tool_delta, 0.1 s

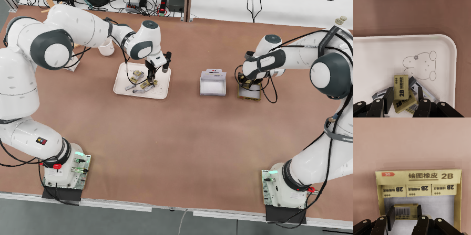R 417 1063 677, 1 100 -3, 99 -2 -17, 39. L -116 1040 693, -6 99 -15, -15 -16 -98, 42. Camera 1085, 2 91 41, 100 -2 0

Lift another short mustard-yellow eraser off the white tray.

R510496505502502500461 L506493510501499499499
